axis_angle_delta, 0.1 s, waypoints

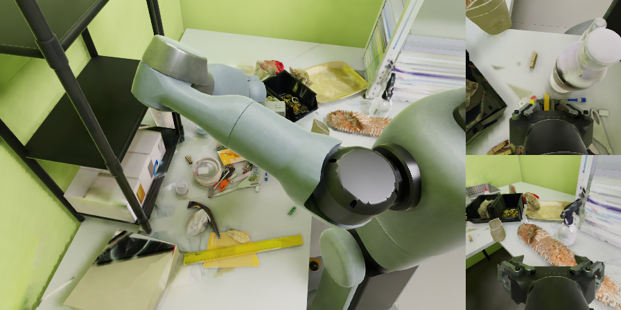R 300 -321 128, 78 24 -57, 27 -96 -4, 103. L 401 150 13, -10 -22 -97, -92 39 0, 19. Camera -179 441 875, 58 -17 -80, -28 -96 0

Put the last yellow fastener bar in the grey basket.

left position: 0.2 0.0 0.0; rotation: 0.19 -0.91 0.36 0.6; gripper: 0.0
